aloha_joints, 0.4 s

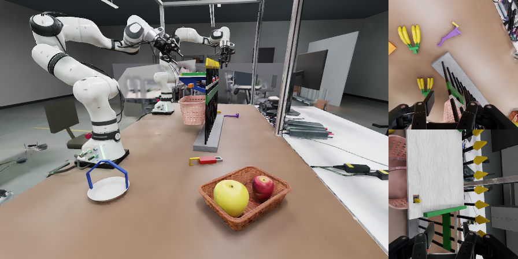R joints 3 -56 51 -136 7 134 -39, 285 -117 510, 77 8 -63, 63 -4 77, 52. L joints -40 2 43 -92 -20 93 -44, 570 485 472, 0 -34 -94, 77 -60 21, 54. Camera 556 -1301 454, -14 94 -32, 99 14 0
[-0.697, 0.034, 0.759, -1.614, -0.352, 1.618, -0.763, 0.61, 0.058, -0.976, 0.888, -2.372, 0.125, 2.332, -0.684, 0.59]

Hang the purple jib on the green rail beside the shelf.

[-0.672, 0.163, 0.758, -1.621, -0.382, 1.715, -0.519, 0.61, 0.056, -0.976, 0.889, -2.366, 0.120, 2.330, -0.671, 0.59]
